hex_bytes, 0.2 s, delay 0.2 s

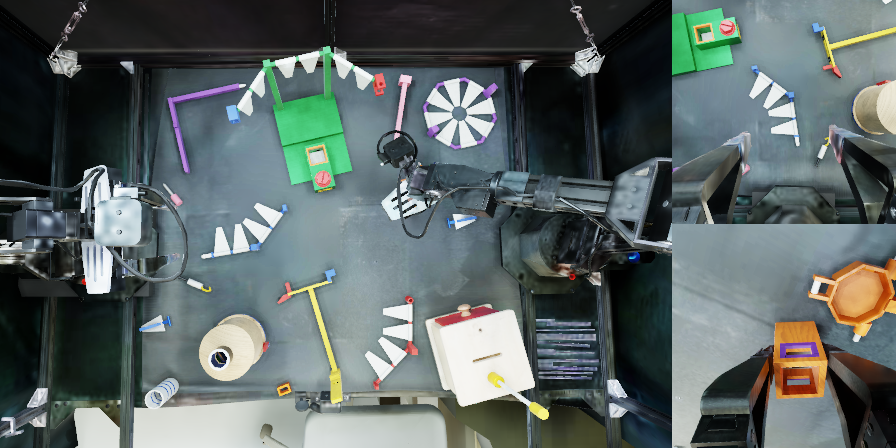R 180 831 121, 0 100 0, 87 0 50, 32. L -227 560 39, 54 84 3, 7 -1 -100, 62. Camera 857, 2 100 9, 100 -2 0

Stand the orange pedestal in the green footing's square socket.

7FB80880D7F97F8800FFF80F7B18818AB72C8B2000
